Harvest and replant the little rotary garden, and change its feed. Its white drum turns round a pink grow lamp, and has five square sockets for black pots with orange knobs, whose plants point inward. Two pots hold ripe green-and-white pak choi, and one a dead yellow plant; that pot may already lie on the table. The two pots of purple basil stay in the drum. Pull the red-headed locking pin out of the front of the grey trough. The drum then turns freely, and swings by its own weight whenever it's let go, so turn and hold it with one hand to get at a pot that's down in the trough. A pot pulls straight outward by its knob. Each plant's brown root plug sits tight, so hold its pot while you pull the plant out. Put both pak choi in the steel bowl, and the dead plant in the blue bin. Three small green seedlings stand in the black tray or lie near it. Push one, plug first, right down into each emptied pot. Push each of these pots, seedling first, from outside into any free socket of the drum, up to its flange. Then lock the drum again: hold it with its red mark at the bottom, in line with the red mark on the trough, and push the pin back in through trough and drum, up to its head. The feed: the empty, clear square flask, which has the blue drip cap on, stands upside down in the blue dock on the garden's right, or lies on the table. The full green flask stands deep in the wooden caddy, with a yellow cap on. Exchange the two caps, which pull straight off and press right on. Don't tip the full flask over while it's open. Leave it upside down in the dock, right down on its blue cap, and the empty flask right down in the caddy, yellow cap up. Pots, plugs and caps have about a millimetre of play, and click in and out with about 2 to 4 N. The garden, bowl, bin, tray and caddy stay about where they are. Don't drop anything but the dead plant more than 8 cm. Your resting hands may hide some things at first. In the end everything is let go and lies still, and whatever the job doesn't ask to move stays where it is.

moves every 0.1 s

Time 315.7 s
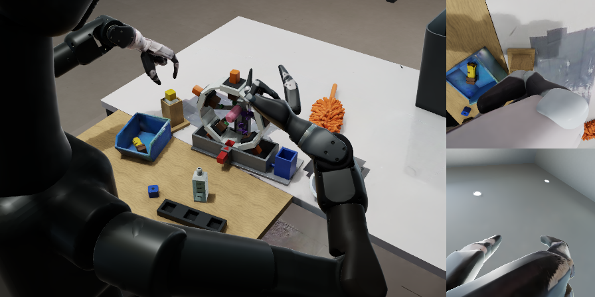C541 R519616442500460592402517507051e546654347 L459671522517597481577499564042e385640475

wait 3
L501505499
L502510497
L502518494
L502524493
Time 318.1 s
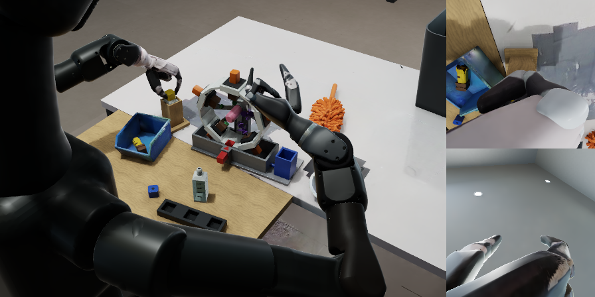C541 R520616444500460592402517508051e546654348 L461682519517597481577499564024e386647473

R499495509e492509515 L500500500500500500480
R498497506e491512513 L500496500500500499480
R499497503 L500492500
R499501501 L500487501
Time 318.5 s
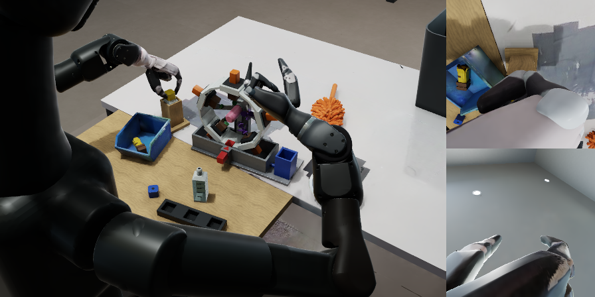C541 R519614446499459591402518507051e544657352 L461682519516597480577500564024e386647473

L501482500
L502469501
Re496506502 L502458502
Re496506503 L503451503e506479506
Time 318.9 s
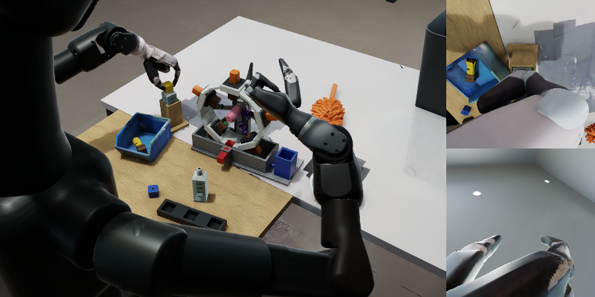C541 R519614446500460592402518508051e543657353 L460672518515597479577502564024e386642474

L503450503e507477506
L507453502502502498490
L508455502504503498490
L520451498507507496490
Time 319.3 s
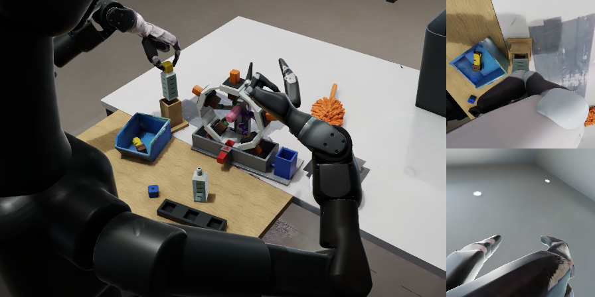C541 R519615446500460592402517507051e543658353 L462656518516597482579499561024e389634476

L530448494509511495490
L541445488510513495490
L547444482510514494490
L549445476509514494490e530465499
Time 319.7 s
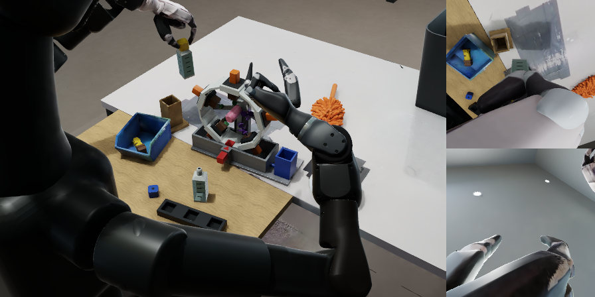C541 R519615446500460592402517507051e543658353 L476638514519598490588488547024e398624477

L548447474509513495490e529464497
L545447472509512495490
L545448466508513494490
L542451459505514494490
